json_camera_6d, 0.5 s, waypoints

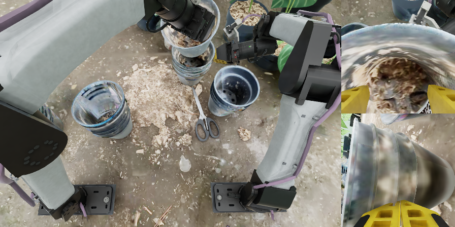R 153 -204 605, -91 7 40, 41 2 91, 0. L 59 -232 435, 42 -20 89, 80 55 -25, 59. Camera 607, 0 -36 -93
{"right": {"position": [0.153, -0.204, 0.605], "rotation": [-0.057, -0.997, 0.050, 0.406, 0.023, 0.914], "gripper": 0.000}, "left": {"position": [0.059, -0.232, 0.435], "rotation": [0.439, -0.808, -0.393, 0.796, 0.553, -0.247], "gripper": 0.059}}

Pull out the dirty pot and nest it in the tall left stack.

{"right": {"position": [0.153, -0.204, 0.602], "rotation": [-0.066, -0.997, 0.039, 0.404, 0.009, 0.915], "gripper": 0.000}, "left": {"position": [-0.028, -0.216, 0.413], "rotation": [0.295, -0.904, -0.309, 0.917, 0.358, -0.174], "gripper": 0.094}}
